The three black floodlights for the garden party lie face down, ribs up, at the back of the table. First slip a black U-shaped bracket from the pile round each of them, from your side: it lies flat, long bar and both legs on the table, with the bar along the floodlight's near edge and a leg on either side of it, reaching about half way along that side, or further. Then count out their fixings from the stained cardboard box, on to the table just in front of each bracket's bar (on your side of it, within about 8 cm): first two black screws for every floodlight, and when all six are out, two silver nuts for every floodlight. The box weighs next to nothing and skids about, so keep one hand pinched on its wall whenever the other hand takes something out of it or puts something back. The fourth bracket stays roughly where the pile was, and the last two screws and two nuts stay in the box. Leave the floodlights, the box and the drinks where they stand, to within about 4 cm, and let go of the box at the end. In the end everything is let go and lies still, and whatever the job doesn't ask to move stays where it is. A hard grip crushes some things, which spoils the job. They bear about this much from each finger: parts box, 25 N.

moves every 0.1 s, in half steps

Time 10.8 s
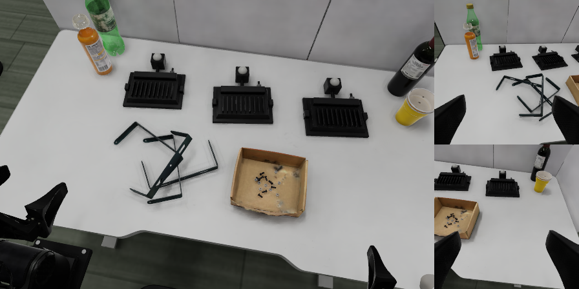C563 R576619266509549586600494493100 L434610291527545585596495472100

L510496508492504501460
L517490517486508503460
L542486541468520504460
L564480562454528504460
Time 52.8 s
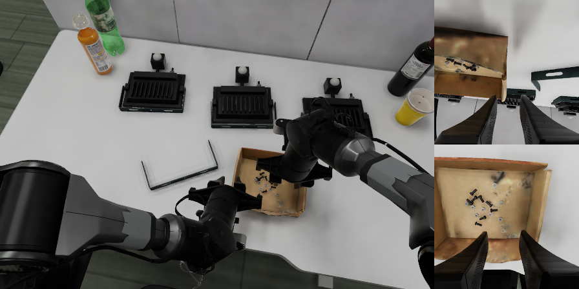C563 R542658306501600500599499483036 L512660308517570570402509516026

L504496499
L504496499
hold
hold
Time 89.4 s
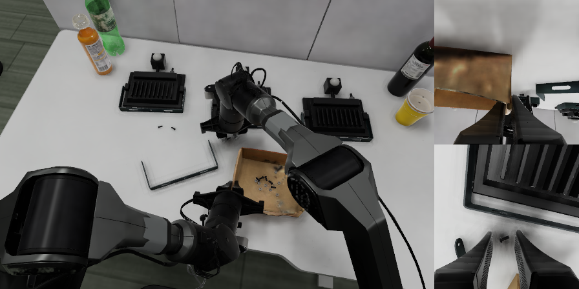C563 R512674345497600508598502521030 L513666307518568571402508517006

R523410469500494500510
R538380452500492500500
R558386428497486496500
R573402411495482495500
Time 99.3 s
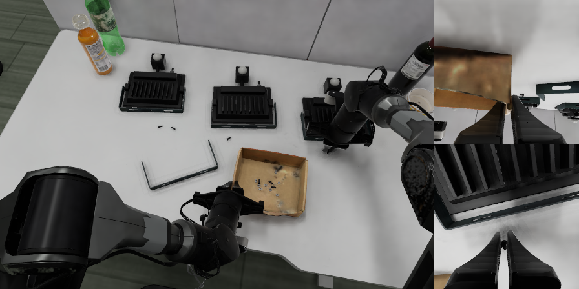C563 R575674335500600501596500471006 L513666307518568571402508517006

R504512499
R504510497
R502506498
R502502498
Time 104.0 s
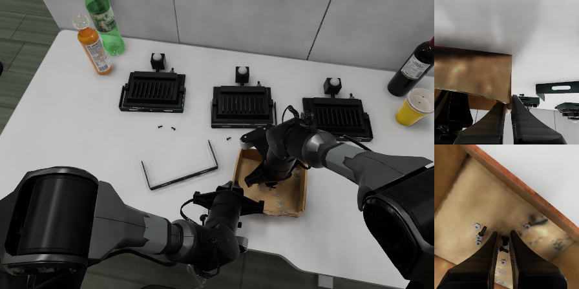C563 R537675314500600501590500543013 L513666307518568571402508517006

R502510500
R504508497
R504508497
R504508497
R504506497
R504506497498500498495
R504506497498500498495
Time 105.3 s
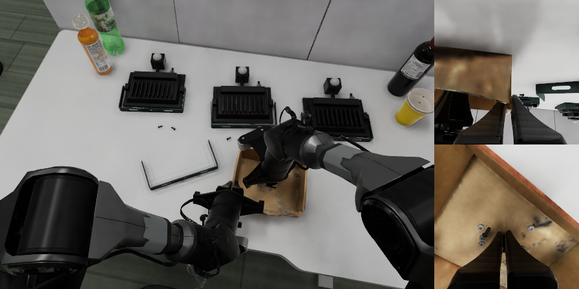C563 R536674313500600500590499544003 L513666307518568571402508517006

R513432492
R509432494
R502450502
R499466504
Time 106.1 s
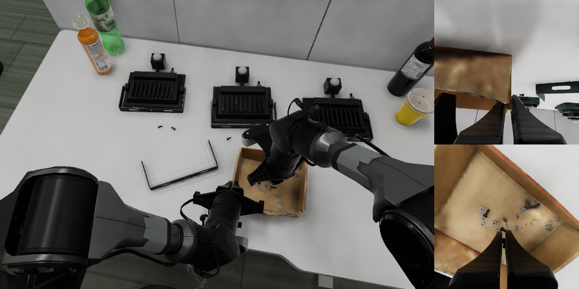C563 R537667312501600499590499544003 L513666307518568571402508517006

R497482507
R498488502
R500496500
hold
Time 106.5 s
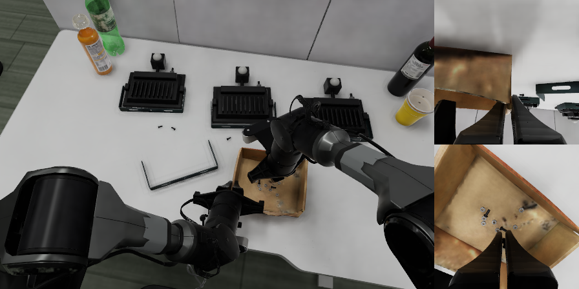C563 R537665313501600500590499544003 L513666307518568571402508517006

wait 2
R514492508500506500500
R529484515500510500500
R565466533502522500500
R592452546502530500500
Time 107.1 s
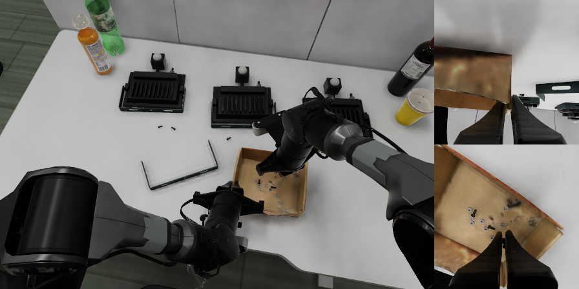C563 R544662316501600501593499536003 L513666307518568571402508517006

R616464558500538500500
R630480564500540500500
R632518563500540500500
R629550562498540500500
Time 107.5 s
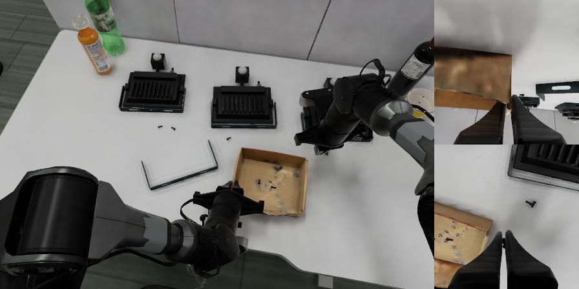C563 R563657326501600503599499516003 L513666307518568571402508517006

R609576551496534501500
R590584547498530500500
R555576535500518500500
R529566523502512500500
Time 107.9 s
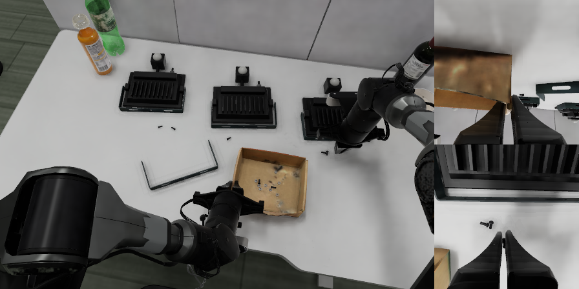C563 R580670333501600499600499498003 L513666307518568571402508517006

R509546515
R502532510
R499520506
R499514504
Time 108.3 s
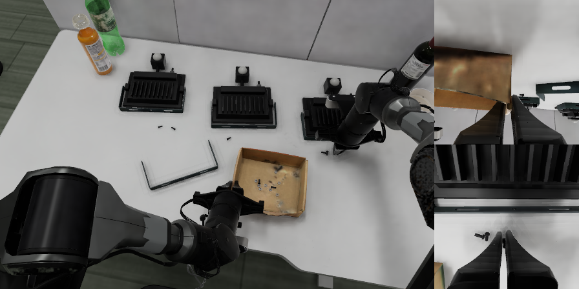C563 R580674334501600500600499496003 L513666307518568571402508517006

R498512502
R498512502
R498512502
R498512502
R498510500
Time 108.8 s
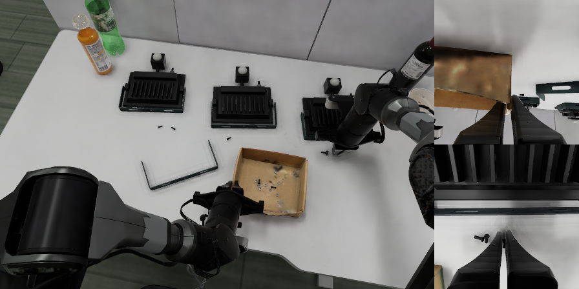C563 R580675334501600500600499495003 L513666307518568571402508517006

R498506500
hold
hold
hold
hold
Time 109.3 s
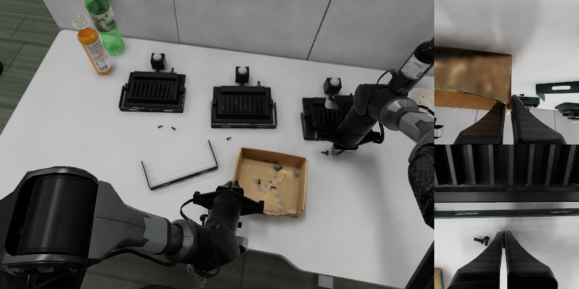C563 R580675335501600500600499495003 L513666307518568571402508517006

R502502498500498500514
R502500498500498500511
R502498498500498500506
R500494498
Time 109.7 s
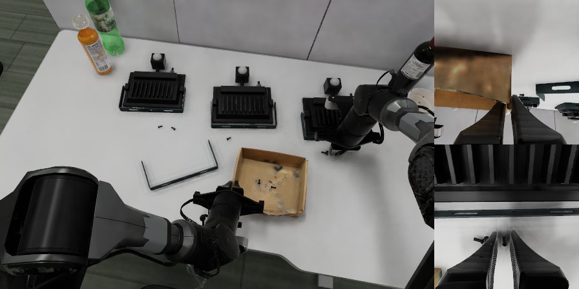C563 R580675334501600500600499495014 L513666307518568571402508517006

R495478497
R491460496
R469430485500498500522
R445408477500498500522
R417396466500496500510
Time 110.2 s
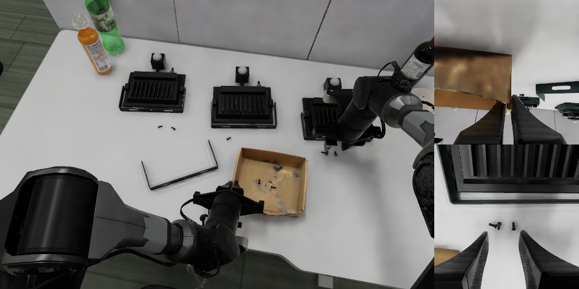C563 R575665333501600502600499497035 L513666307518568571402508517006

R400394455498496500500
R384414446496494503500
R375434441496494503500
R380476445
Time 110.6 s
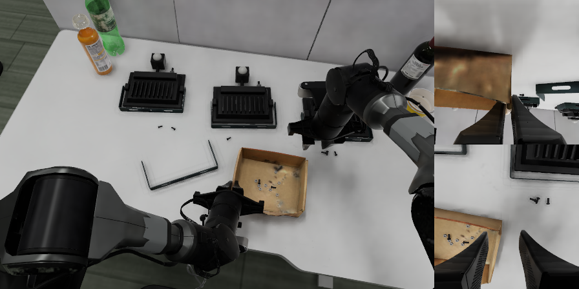C563 R556653326501600502600499501035 L513666307518568571402508517006

R387510447498498502500
R416554461
R441582476500500502500
R464578492
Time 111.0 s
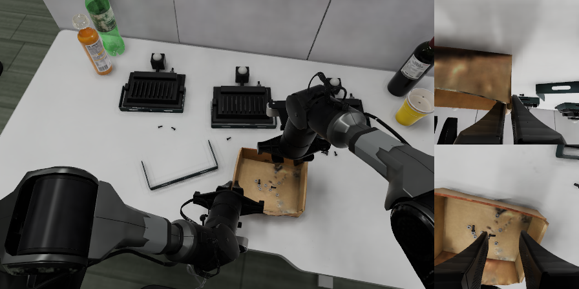C563 R543661319502600500600498503035 L513666307518568571402508517006

R479568496
R487536498
R492514499
R496504501
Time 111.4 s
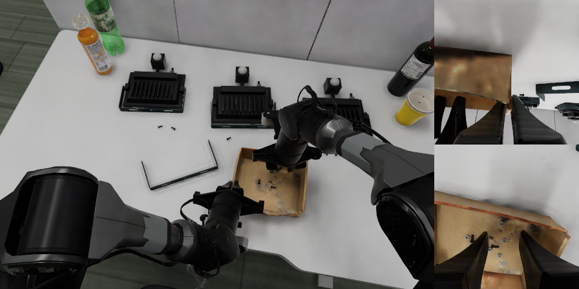C563 R542668319501600501600499503035 L513666307518568571402508517006

R496502501
R496500499
hold
R496508501498500500495
R496516501498500500495
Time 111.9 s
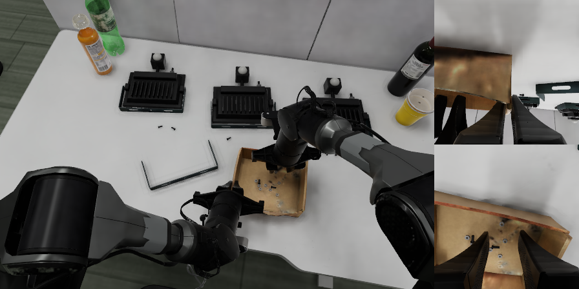C563 R542668319501600500600499503033 L513666307518568571402508517006

R496526503500500502492
R495534505502500502492
R496532503500498502492
R498528500500500500492
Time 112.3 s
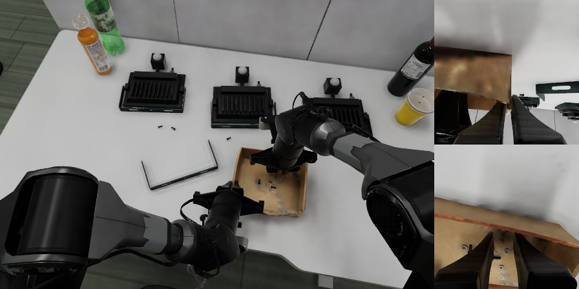C563 R541673319501600500600499503022 L513666307518568571402508517006

R498520500500500500495
R498514500
R500510500
R500508500
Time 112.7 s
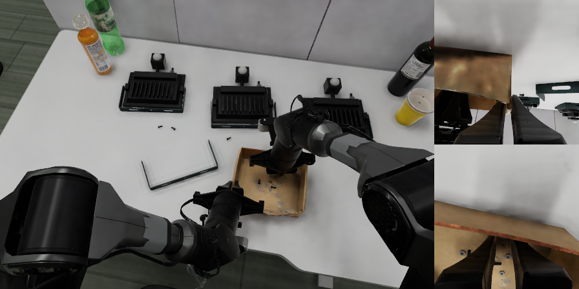C563 R541675319501600500600499502017 L513666307518568571402508517006

R500508500
R500506500
R500506500
R500508500
R500506500500500500495
R500506500500500500495
R502506500500500500493
R502506500500500500494
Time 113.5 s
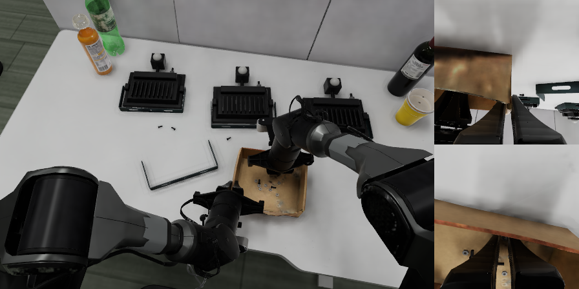C563 R540676319500600501600500503008 L513666307518568571402508517006

R504496499498500500495
R508488499498500498495
R508466497498500498495
R509442492498500498495
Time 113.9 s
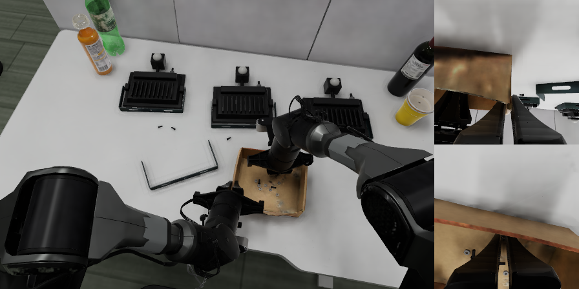C563 R539675319500600501600500503006 L513666307518568571402508517006

R508432490500500498506
R505428495
R502446500
R502462502
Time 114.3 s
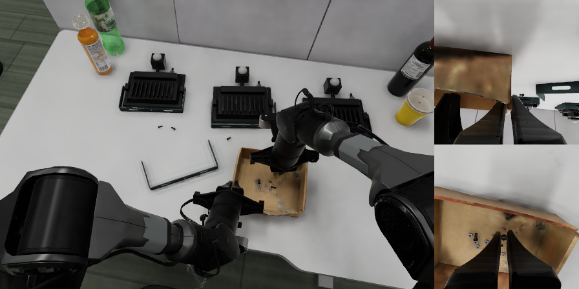C563 R540668318500600500600500503006 L513666307518568571402508517006

R503472504
R503474504
R503480504
R500488502
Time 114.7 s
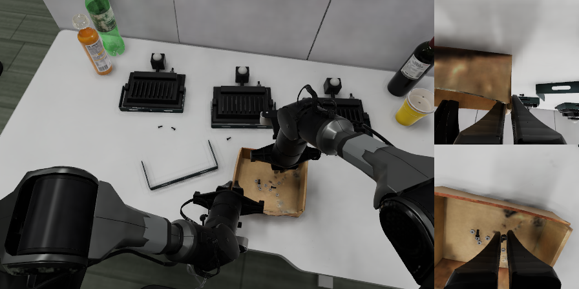C563 R540666318500600500600500502006 L513666307518568571402508517006

R500494502
hold
hold
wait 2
R489486506502498502500
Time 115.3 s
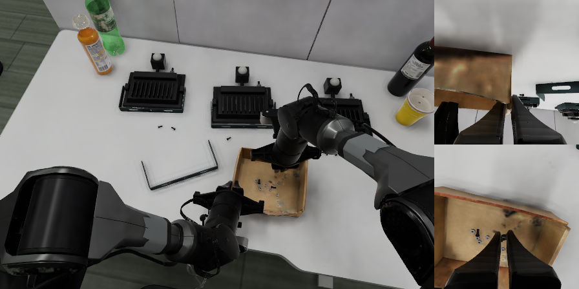C563 R540665318500600501600500503006 L513666307518568571402508517006

R478472512505496503500
R441456531512488510500
R407450545517480513500
R373466562524474518500
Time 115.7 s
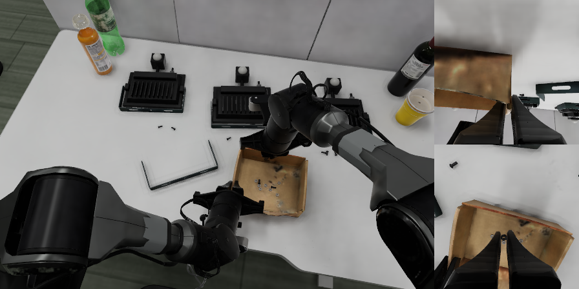C563 R533658324497600508600502507006 L513666307518568571402508517006

R354488569524472520500
R348516570526470518500
R343528577528470519500
R342532580532470519500
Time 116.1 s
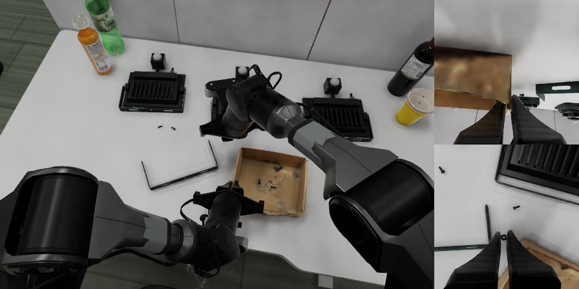C563 R507658337484596522596510527006 L513666307518569571402508517006

R342534580534470518500
R344534579535470516500
R344534579535472516500
R359536573535474512500
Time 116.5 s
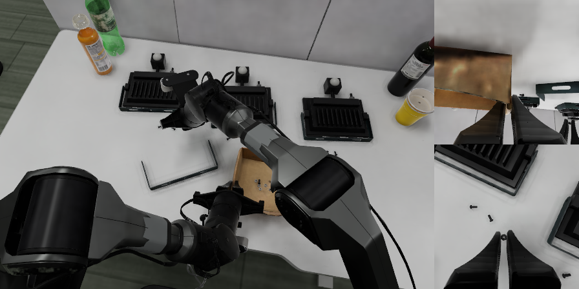C563 R484663349472590534590512541006 L513666307518569571402508517006

R374540566532478510500
R413546546523484506500
R448548528515490503500
R476540513508494501500
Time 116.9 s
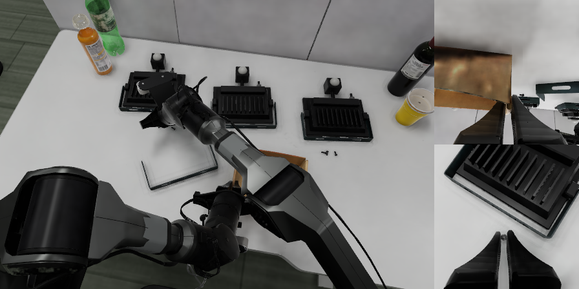C563 R468671358465583543585510551006 L513666307518569571402508517006

R487528508504496501500
R489514506504496501500
R491506504504496501500
R492504501
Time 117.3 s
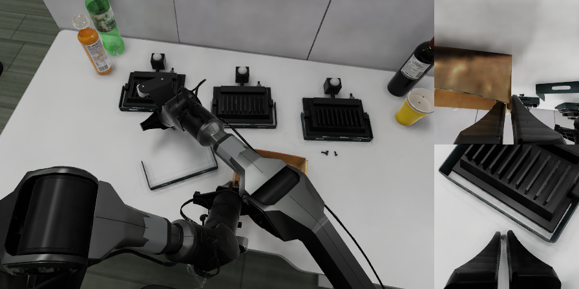C563 R467673358465583543585509552006 L513666307518569571402508517006

R492504501
R492504501
R492504501
R494504501
R494504501
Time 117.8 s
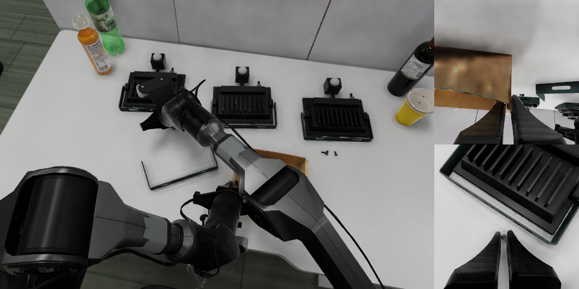C563 R467673359464583544584509553006 L513666307518569571402508517006

R496504499
hold
hold
hold
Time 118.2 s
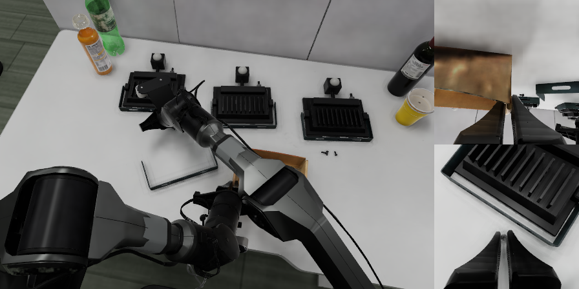C563 R466673359464582544584509553006 L513666307518569571402508517006

hold
hold
R502500500500500500514
R502500500500500500508
hold
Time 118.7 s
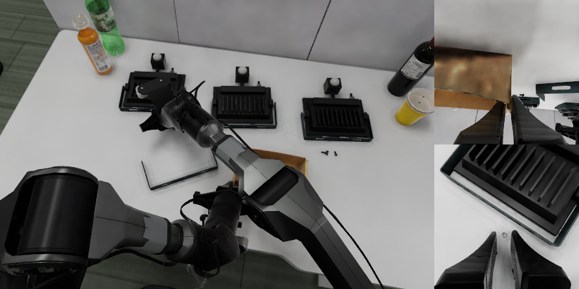C563 R466674358464582544584509553015 L513666307518569571402508517006

hold
hold
R500496500
R500496500
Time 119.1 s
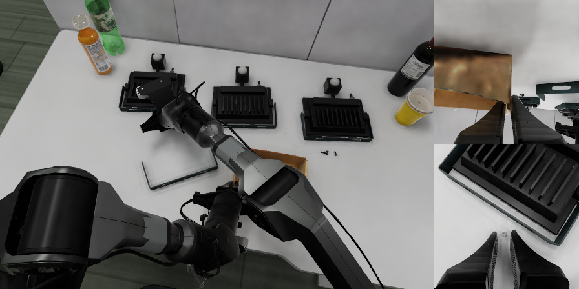C563 R467674358464583543584508553014 L513666307518569571402508517006

R500492500
R498488502
R506468499498502502500
R511450494496504501500
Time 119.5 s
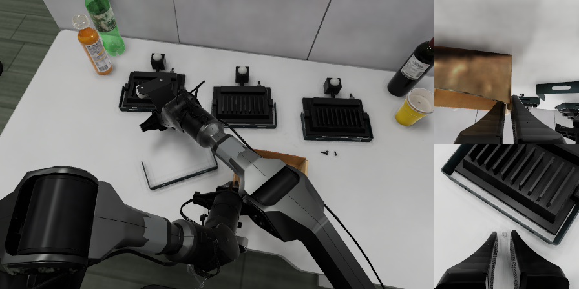C563 R467673358464582544584509553014 L513666307518569571402508517006

R540428476488510500522
R568420459479518498522
R603432439471528497511
R628446430465534496500
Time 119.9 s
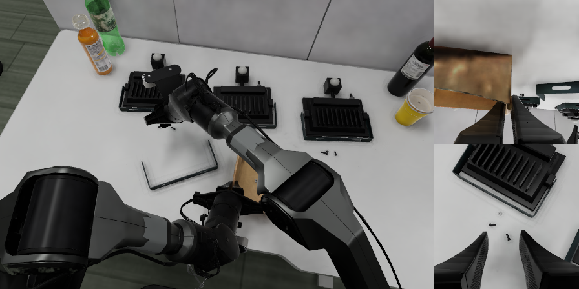C563 R477658351468586539588512545036 L513666307518569571402508517006

R643464423460540495500
R648474418460542493500
R647480414460544491500
R647480412461544489500
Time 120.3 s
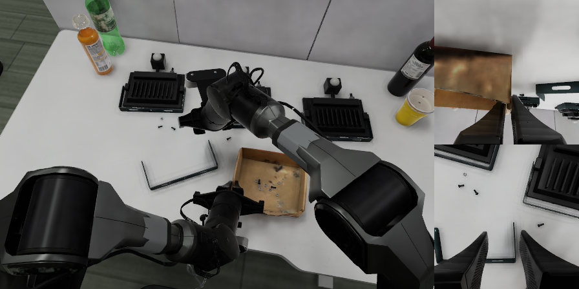C563 R500651337479594527596515522036 L513666307518569571402508517006

R647492412461546489500
R648502410463546486500
R645530413465546486500
R641552413467544484500
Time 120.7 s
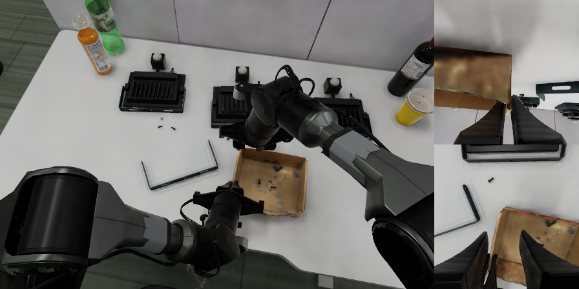C563 R524652323490599513599510496036 L513666307518569571402508517006

R622578423471540485500
R606592434475534486500
R574582458486524488500
R551566477492516491500
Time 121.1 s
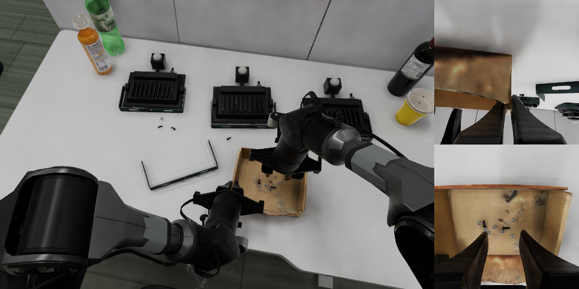C563 R539663313498600502598503479036 L513666307518569571402508517006

R526542489495510495500
R515526495495506497500
R511516496495504497500
R509512494495504497500
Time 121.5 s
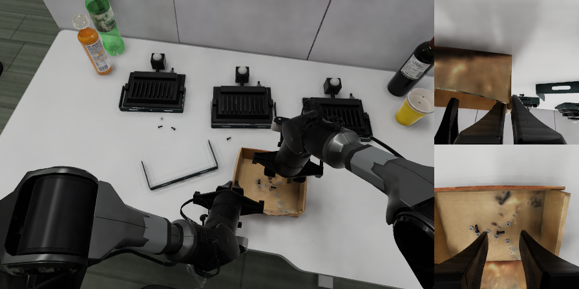C563 R541666313499600502597502477036 L513666307518569571402508517006

R509512494495504497500
R509514494495504497500
R509512494
R507508495
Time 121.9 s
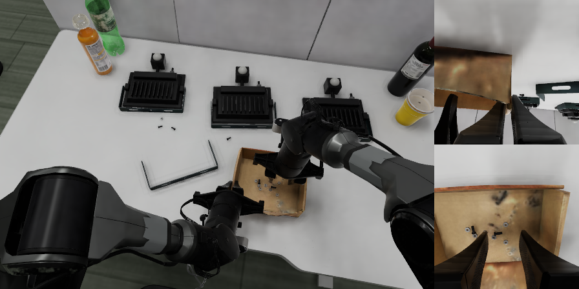C563 R542668312500600501597501475036 L513666307518569571402508517006

R504502497
hold
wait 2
R500508500500500500495
R500514502500500500495
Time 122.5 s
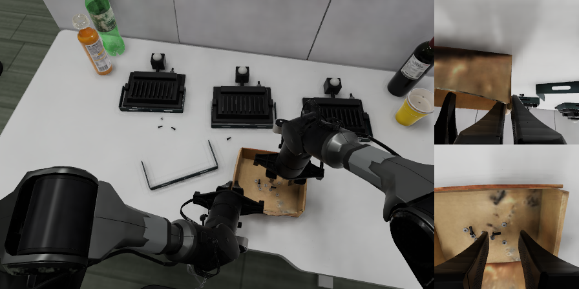C563 R542668312500600500597500475033 L513666307518569571402508517006

R501528504500500500492
R501536506500500500492
R501534504500500500492
R501526504502498500492
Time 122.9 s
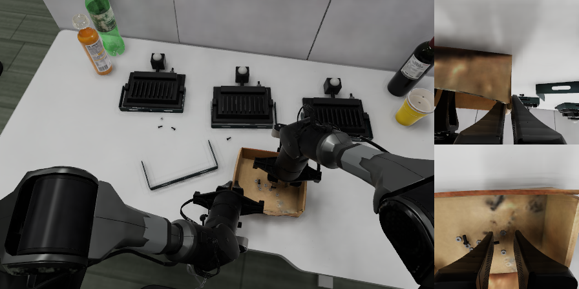C563 R542674312501600499597499475021 L513666307518569571402508517006

R499518504502498502495
R499514504
R498510502
R498508502
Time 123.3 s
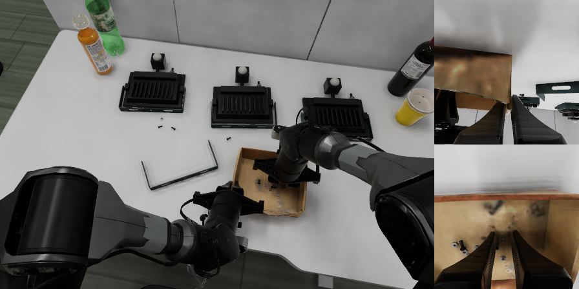C563 R543676312501600500597499475018 L513666307518569571402508517006

R498508502
R498506500
R498506500
R498508502
R498506502500500500495
R498506500500500500495
R498506500500500500493
R500506500500500500494
